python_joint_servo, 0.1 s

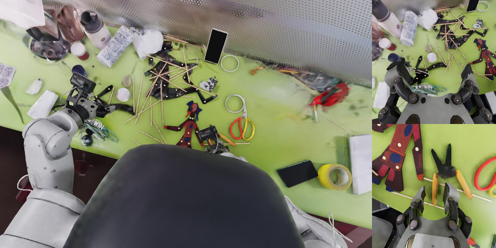R joints -67 -47 27 -119 -58 30 61, 284 -83 19, 35 24 -91, 58 -82 0, 46. L joints 110 -80 -123 -134 52 -30 -62, 349 353 210, 77 -18 -61, -25 -97 -2, 121. Camera 178 8 960, 18 5 -98, 25 -97 0
right.servo_j([-1.171, -0.816, 0.467, -2.077, -1.009, 0.532, 1.070])
right.gripper.move(0.046)
left.servo_j([1.914, -1.395, -2.148, -2.337, 0.916, -0.517, -1.077])
left.gripper.move(0.121)

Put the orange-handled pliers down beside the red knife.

right.servo_j([-1.171, -0.816, 0.467, -2.074, -1.008, 0.522, 1.067])
right.gripper.move(0.016)
